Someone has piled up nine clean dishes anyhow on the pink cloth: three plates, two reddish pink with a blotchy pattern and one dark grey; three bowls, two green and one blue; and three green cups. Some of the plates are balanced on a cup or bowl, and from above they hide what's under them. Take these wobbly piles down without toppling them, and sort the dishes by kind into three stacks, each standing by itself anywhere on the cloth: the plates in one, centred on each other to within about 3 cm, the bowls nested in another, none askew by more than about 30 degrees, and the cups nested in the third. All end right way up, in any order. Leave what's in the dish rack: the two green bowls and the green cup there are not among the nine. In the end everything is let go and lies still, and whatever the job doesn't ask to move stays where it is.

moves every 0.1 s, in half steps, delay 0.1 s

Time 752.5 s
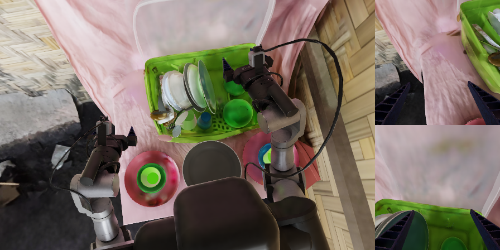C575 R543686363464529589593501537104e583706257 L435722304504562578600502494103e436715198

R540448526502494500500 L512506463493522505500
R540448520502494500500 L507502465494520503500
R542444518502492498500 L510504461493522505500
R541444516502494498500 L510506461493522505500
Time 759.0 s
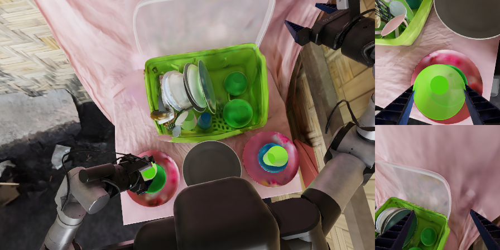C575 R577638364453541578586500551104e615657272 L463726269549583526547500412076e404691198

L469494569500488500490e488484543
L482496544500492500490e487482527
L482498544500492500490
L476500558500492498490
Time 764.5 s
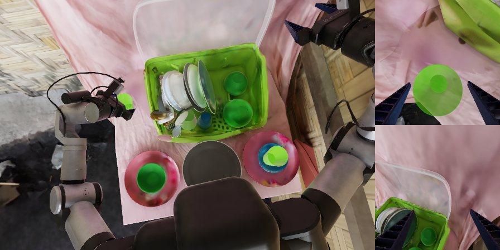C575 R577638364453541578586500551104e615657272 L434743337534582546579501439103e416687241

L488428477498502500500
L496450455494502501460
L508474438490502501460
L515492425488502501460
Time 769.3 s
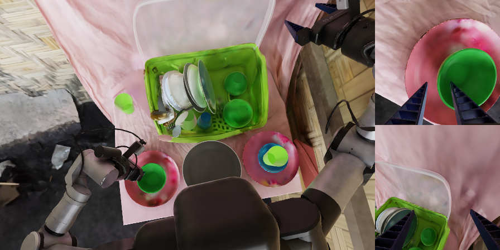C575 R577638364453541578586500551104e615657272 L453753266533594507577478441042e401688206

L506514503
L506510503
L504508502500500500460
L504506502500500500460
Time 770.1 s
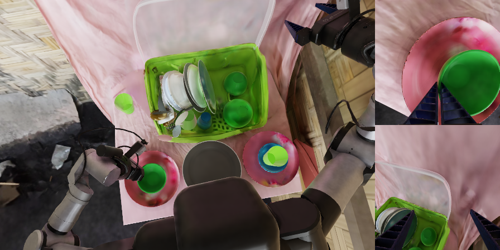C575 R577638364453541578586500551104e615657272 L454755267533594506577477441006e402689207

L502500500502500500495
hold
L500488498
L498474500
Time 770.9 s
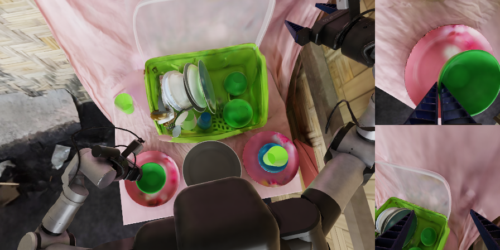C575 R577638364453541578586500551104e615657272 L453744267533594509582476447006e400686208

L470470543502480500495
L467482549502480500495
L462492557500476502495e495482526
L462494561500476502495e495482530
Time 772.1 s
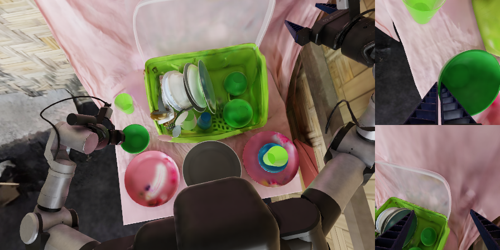C575 R577638364453541578586500551104e615657272 L433743299524594523597477491006e402683223

L490524517500488500495
L490526515500490500495
L493520513500492500495
L495516512500492500495
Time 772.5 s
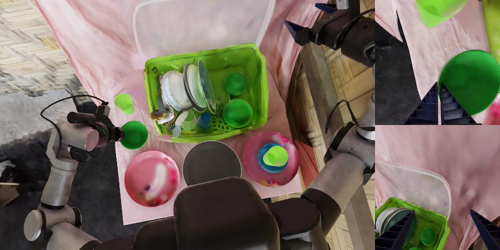C575 R577638364453541578586500551104e615657272 L431747302523594525597477498006e403685224

L497512510500494500495
L495510510502496500495
L495510510502496500495
L497512506500496500495
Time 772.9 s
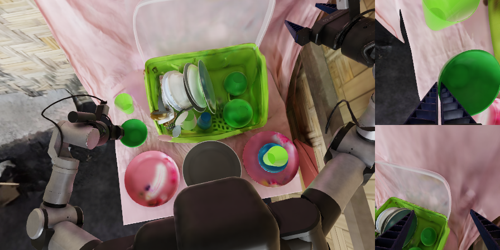C575 R577638364453541578586500551104e615657272 L430749304522594526597477502006e404686225

L498512504500496500495
L497508506
L498504504
hold
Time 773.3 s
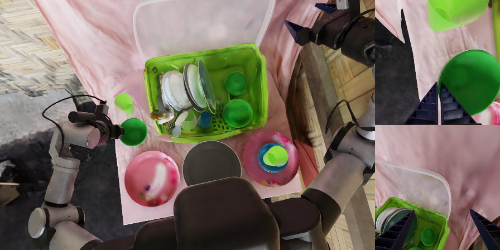C575 R577638364453541578586500551104e615657272 L430751305522594527597477504006e405686225

hold
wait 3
L500506500498498502495
L500512498
L500514496
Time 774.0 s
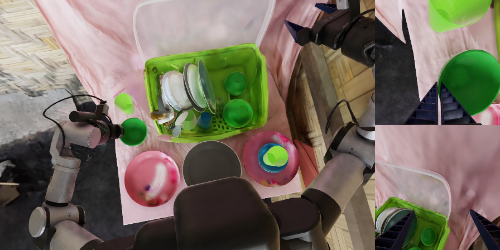C575 R577638364453541578586500551104e615657272 L430752305520594526597478504006e405687225

L498514498
L498516496
L496516496498500502495
L496512496
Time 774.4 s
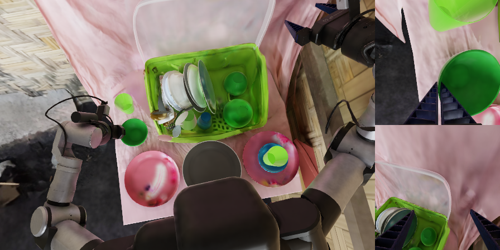C575 R577638364453541578586500551104e615657272 L429754305520594526597478504006e406687225

L500506498498500500521
L500502500500500500521
L500502500500500500517
hold
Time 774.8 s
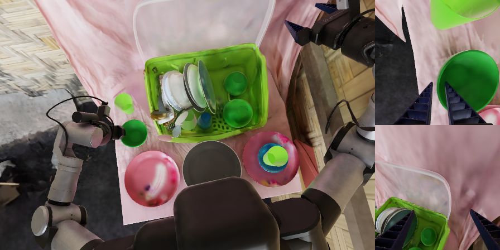C575 R577638364453541578586500551104e615657272 L429755305520595526598478504025e406688226

hold
hold
L495482491
L491460487
L487438485500500498500
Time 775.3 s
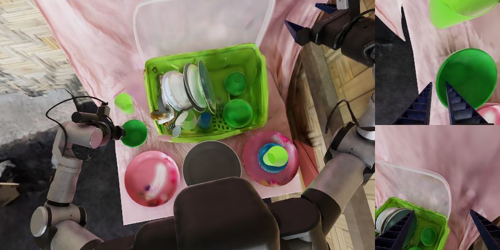C575 R577638364453541578586500551104e615657272 L429753304520595525597478504026e405687225

L490430481501500494500
L511444469500500484500
L536462457499500474500
L536480461498500476500
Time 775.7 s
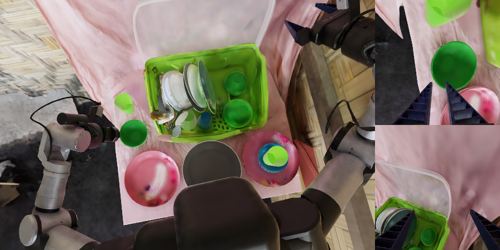C575 R577638364453541578586500551104e615657272 L431741299529592525595469504026e401683221

L538486465500500478500
L550490461501500472500
L546494464500500476500
L547496466498500476500
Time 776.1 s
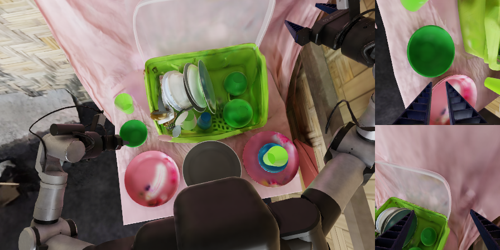C575 R577638364453541578586500551104e615657272 L440738291545586524588452504026e401686213

L558494463499502472500
L547498466500500476500
L547498466500500476500e521532466
L556496461499500472500e526536462
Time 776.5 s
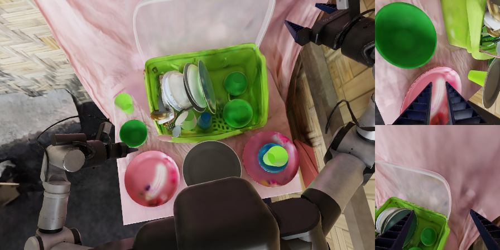C575 R577638364453541578586500551104e615657272 L452738283562575524576436504026e404691205

L548496464498500476500
L546496466500500476500
L556496463501502472500
L547498466498500476500
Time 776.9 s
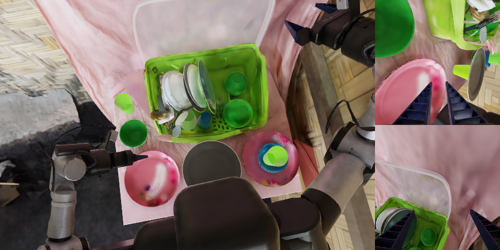C575 R577638364453541578586500551104e615657272 L461737277574564523565424503026e408696199

L547496468498500476500
L554496463499500470500
L548498464499500474500
L548500464498500476500
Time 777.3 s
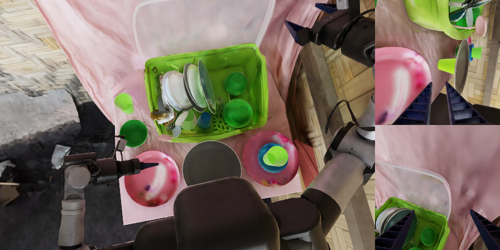C575 R577638364453541578586500551104e615657272 L473736269586547522547412504026e415702192

L552496465499500474500
L547498466498500476500
L524500482499500488500
L519500486499500490500
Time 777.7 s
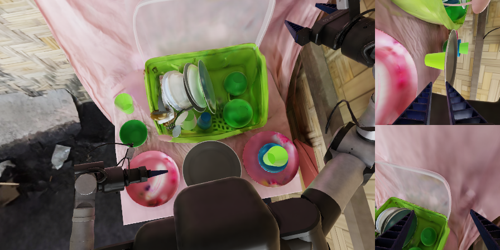C575 R577638364453541578586500551104e615657272 L481736263591534522534406504026e420705187

L524498484499500488500
L524500482497500488500
L517500486499500490500
L515500487499500492500
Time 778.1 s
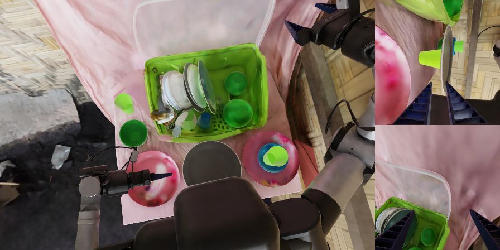C575 R577638364453541578586500551104e615657272 L485735261594527522527404504026e423707185

L513500489499500494500
L511498491499502494500
L509498491499502494500
L511500491501500494500
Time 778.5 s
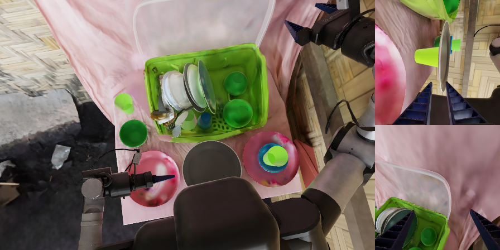C575 R577638364453541578586500551104e615657272 L488735259595523521523403504026e425707183

L511500491e517508494
L507500495498500496500
hold
hold
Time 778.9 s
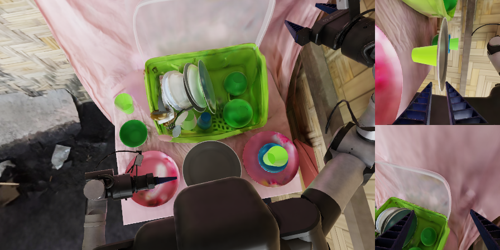C575 R577638364453541578586500551104e615657272 L490736257596520521520402505026e428708182

hold
hold
L516500504500500502500
L529502507
L528502505
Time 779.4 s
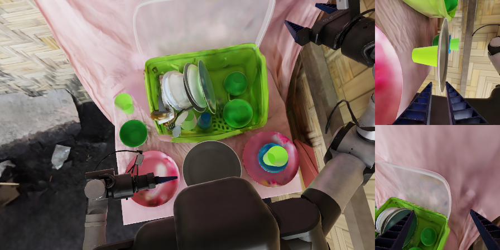C575 R577638364453541578586500551104e615657272 L492736258595521521520402505026e428709183

L522504504
L520504504500500502500
L520504504
L518504504
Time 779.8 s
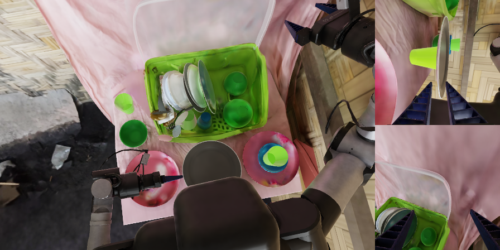C575 R577638364453541578586500551104e615657272 L496736259595522521521402505026e430710183

L516502504
L514502503
L512502503
L512504503
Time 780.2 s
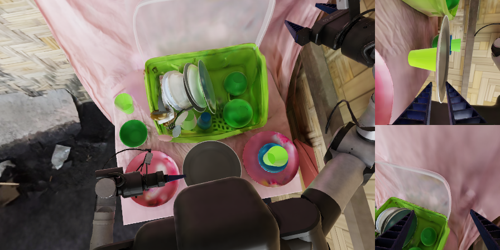C575 R577638364453541578586500551104e615657272 L499737259595522521521402505026e431711184

L508502503500500502474
L506502503498500502474
L504500500500500500486
L502500500
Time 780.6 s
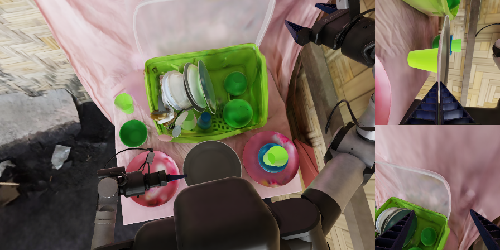C575 R577638364453541578586500551104e615657272 L500737260595522521522403505005e432711184

hold
hold
R500520478494500499500 L500494500
R500542456488500499500 L500486500
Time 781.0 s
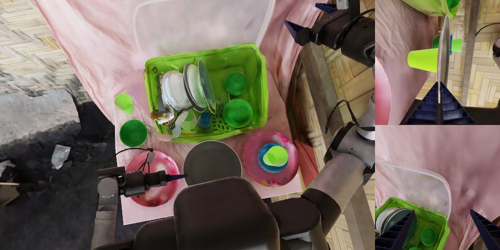C575 R577640362453543577586501551104e615658272 L500737260595522521522402505005e432711184

R502534464490500499500 L500486500
R500536464488498499500 L496488500
R499546454484494498500e523504470 L494488499
R499554450480492498500e530502465 L494486497
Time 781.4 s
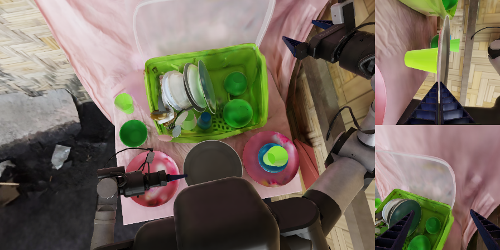C575 R576648353452550572585506553104e618660268 L500734260595522521521402505005e431710184

R505532472488496499500 L496490498
R501534470488492499500 L488490495500496500496
R496546455482486498500 L481486492
R498548456480486498500e523486472 L479486492500494502496
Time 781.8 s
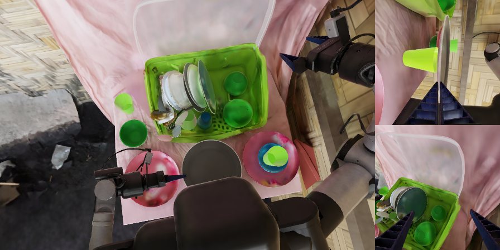C575 R576657345448559562581510558104e621660263 L498732259595522523521402506005e430709181

R498548458480492498500e527482467 L477488492500494502496
R502556456478496494500 L473490489500494500496
R497560451477496494500 L471490489500494500496
R495556451478506496500 L467492487500492502496
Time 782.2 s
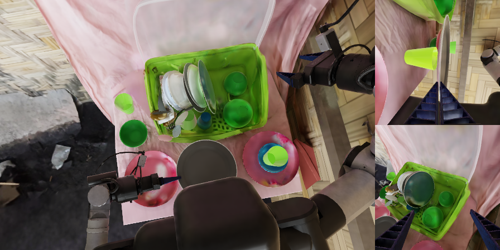C575 R576665337447567552579517560104e625659259 L494730258594522526521403506005e429707177

R495558451480516496500e524494456 L461494486500492502496
R496550457484514494500e527486454 L465496487500494500496
R500550456482520494500 L459496484500492500496
R499552454480526498500 L450496481498488502496
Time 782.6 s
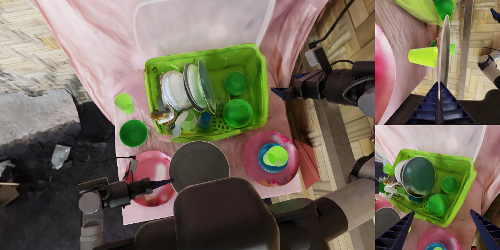C575 R575676328454575547585522548104e628659252 L487729255592522531521403507005e428705172

R497534470488516499500 L465498487498492502496
R499534468488516499500e513492471 L465498487500494502496
R502544456482524500500e515490465 L454496481500492500496
R505554444476526498500 L442502478498488502496
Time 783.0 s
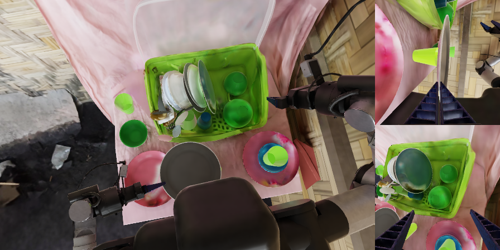C575 R575686319462582544592527528104e630660247 L477728252590523538521403510005e428701166

R505552446474524497500 L444502478498486502496
R503532468484514496500 L465502487500492502496e510492483
R505532464482512494500e507472487 L465504487500494502496e509496487
R509542453475516493500e509462487 L453502485500490500496
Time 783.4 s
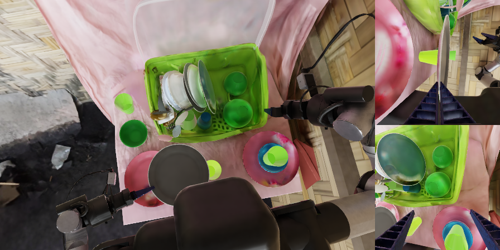C575 R576694311470588536595528511104e631658243 L469728249587524544522403511005e429698161

R507532467482510494500 L463502488498492500496
R509530465480508494500 L465506487498492500496
R511540453473512491500 L456508482500490502496
R516546443465514489500e502454504 L444518478500486502496
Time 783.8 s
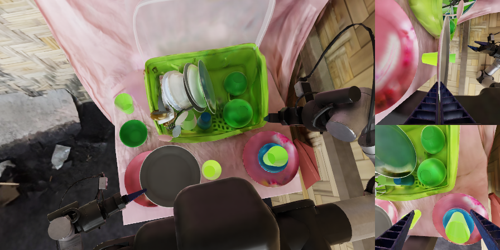C575 R578701302477594523597524498104e632651243 L460730246583525550521403513005e430696159

R518544443465512489500e499446508 L448520479500486502496
R521542446467514489500 L450526481498486500496
R519542446467514489500 L452528481498488500496
R511526469478508494500 L471518489498492500496
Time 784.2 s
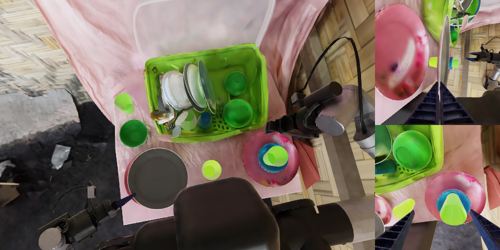C575 R581709292485599504598516486104e632644244 L451734243578526556521403515005e431695157

R512520475482508494500 L481520490500492500496
R513522469480508494500 L481524490500492500496
R513522467480508494500 L481528488498492500496
R508512483488506497500 L489516493
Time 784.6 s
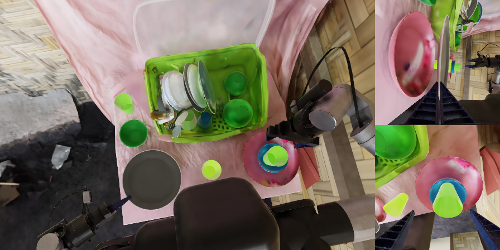C575 R584714285489599488597508478104e630637246 L446739240574526561520404517005e432695157

R505510486492506497500e493476505 L492514495
R505512486490506497500 L492514495500498500496
R508512483488506497500 L492514495500496500496
R507508489492504497500e499502506 L494512497
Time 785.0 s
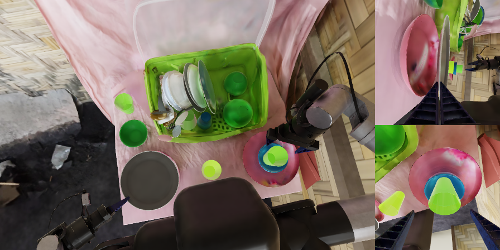C575 R585716282491598482596504473104e629633248 L444742240573526563520404517005e432696157

R503508490494504497500e504516502 L494510497500498500496
R503508490494504499500 L496508498
R503506490494502499500 L498508496500498500496
R503506490494502499500 L498508498
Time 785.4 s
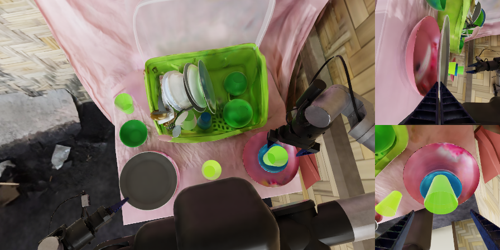C575 R586718279492597478596502471104e629634249 L443744239572527564520404518005e432696157

R501506492496502500500 L496508498
R500504496 L498504500
hold
hold
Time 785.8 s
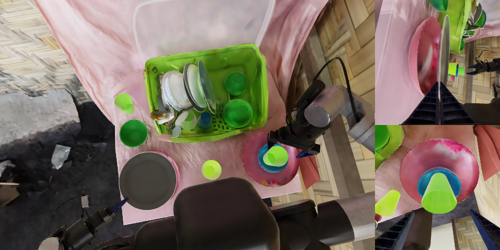C575 R586718279492597476596501470104e629635249 L442745239572527565519404518005e433697158

hold
L500514500502500498496
L498526500
L498524500502498498496
L500518500
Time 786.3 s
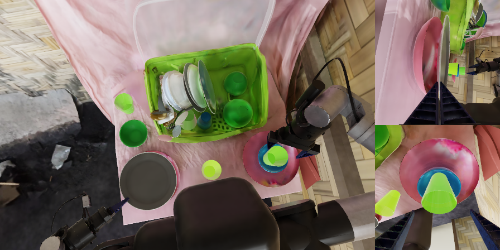C575 R586718279491597476595501470104e629635249 L442749239572525565519403517005e432698159

L502516500
L502516500
L500514500
L500512500e489498507
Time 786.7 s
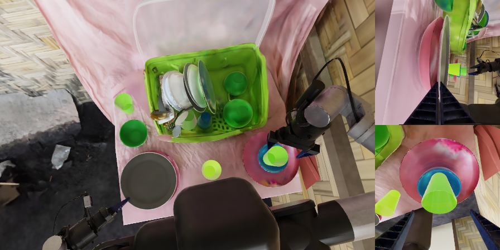C575 R586718279491597476595501470104e629636249 L442752239571525565519403517005e432699161

L500510500e487498505
L498512500
L498510500
L498504502
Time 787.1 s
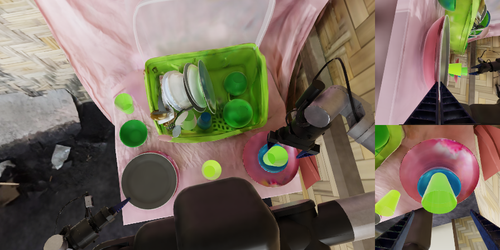C575 R586718279491597476595501470104e629636249 L442754239572525565518403516005e431700162

L500502500
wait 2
L500502500500500498518
L500502500500500498518
L485506486500500500514
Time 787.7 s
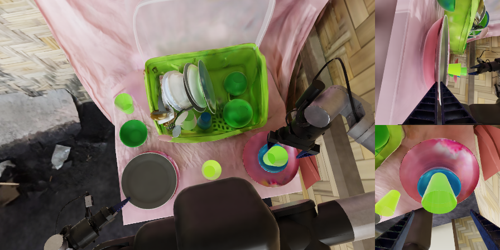C575 R586718279491597476595501470104e629636249 L442753239572523566517403515018e431700162

L472510475
L478504482
L481498486
L479496484
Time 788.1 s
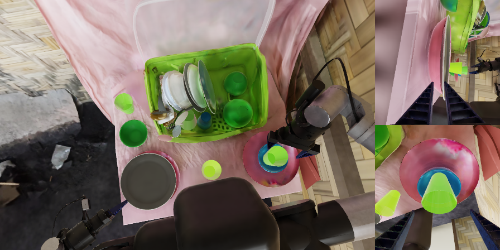C575 R586718279491597476595501470104e629636249 L439755236572524565518403516021e429699163

L477496484e476484500
L485496490e478484498
L491486489
L493470491
